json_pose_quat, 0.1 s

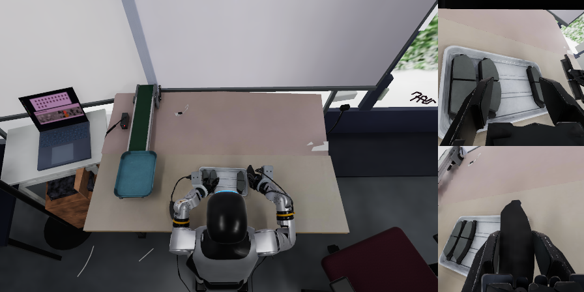R 338 -127 85, 76 43 -48, 20 -87 -45, 37. L 313 53 90, 78 -46 -42, -21 -83 51, 56. Camera -193 7 1189, 53 1 -85, 2 -100 -1
{"right": {"position": [0.338, -0.127, 0.085], "rotation": [0.254, -0.861, 0.014, -0.440], "gripper": 0.037}, "left": {"position": [0.313, 0.053, 0.090], "rotation": [0.287, 0.843, 0.032, 0.454], "gripper": 0.056}}

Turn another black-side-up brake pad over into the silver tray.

{"right": {"position": [0.338, -0.103, 0.107], "rotation": [0.353, -0.816, 0.028, -0.457], "gripper": 0.024}, "left": {"position": [0.311, 0.055, 0.103], "rotation": [0.373, 0.800, 0.051, 0.467]}}
